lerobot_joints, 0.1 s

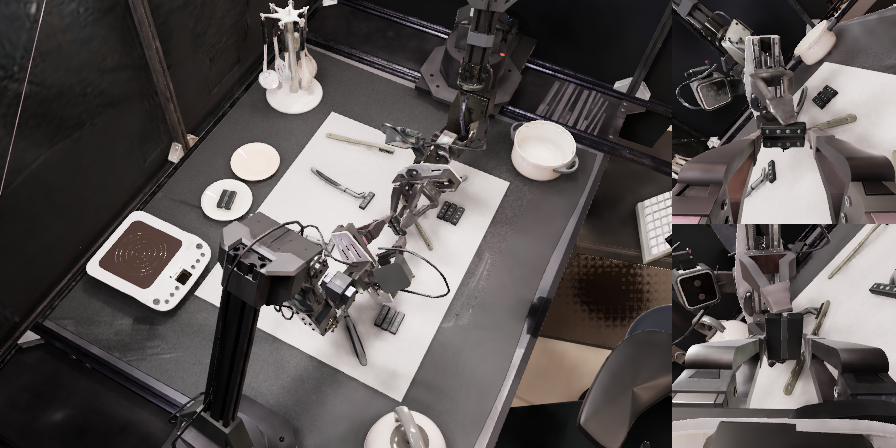R joints 15 24 51 23 -68 40, -43 -7 80, 11 98 -14, 69 -17 -70, 28. L joints -5 26 53 2 -72 43, -42 12 82, -10 -98 -14, -68 17 -72, 40. Camera -244 589 989, 27 -49 -83, -88 -48 0
{"right_j1.pos": 15.5, "right_j2.pos": 24.4, "right_j3.pos": 51.4, "right_j4.pos": 23.1, "right_j5.pos": -68.4, "right_j6.pos": 40.2, "right_grip.pos": 50, "left_j1.pos": -4.9, "left_j2.pos": 25.6, "left_j3.pos": 53.4, "left_j4.pos": 2.2, "left_j5.pos": -71.8, "left_j6.pos": 42.8, "left_grip.pos": 71}

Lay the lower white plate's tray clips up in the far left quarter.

{"right_j1.pos": 15.5, "right_j2.pos": 24.4, "right_j3.pos": 51.4, "right_j4.pos": 23.0, "right_j5.pos": -68.3, "right_j6.pos": 40.2, "right_grip.pos": 75, "left_j1.pos": -4.8, "left_j2.pos": 25.6, "left_j3.pos": 53.4, "left_j4.pos": 2.1, "left_j5.pos": -71.9, "left_j6.pos": 42.8, "left_grip.pos": 0}
